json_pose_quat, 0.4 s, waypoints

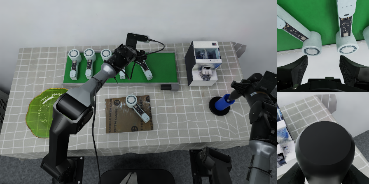R 248 -425 260, 68 -36 -64, -47 -88 0, 37. L 480 -4 139, 57 -15 -81, 27 96 0, 66. Camera -9 7 857, 38 -3 -92, -5 -100 1
{"right": {"position": [0.248, -0.425, 0.260], "rotation": [0.102, 0.878, -0.218, 0.413], "gripper": 0.037}, "left": {"position": [0.480, -0.004, 0.139], "rotation": [0.305, 0.129, 0.943, -0.039], "gripper": 0.066}}

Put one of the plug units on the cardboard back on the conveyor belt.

{"right": {"position": [0.249, -0.426, 0.226], "rotation": [0.106, 0.870, -0.216, 0.431], "gripper": 0.000}, "left": {"position": [0.401, 0.097, 0.146], "rotation": [0.308, 0.137, 0.940, -0.042], "gripper": 0.068}}
